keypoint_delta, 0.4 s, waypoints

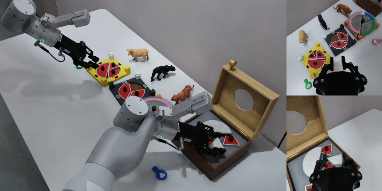R 196 640 470, 90 43 1, 1 0 -100, 44. L -158 580 741, 73 68 8, 3 9 -100, 22. Camera 717, 0 70 71, 100 0 0

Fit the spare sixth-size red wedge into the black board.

R464451488458539520465547609 L542543371506493494530467484
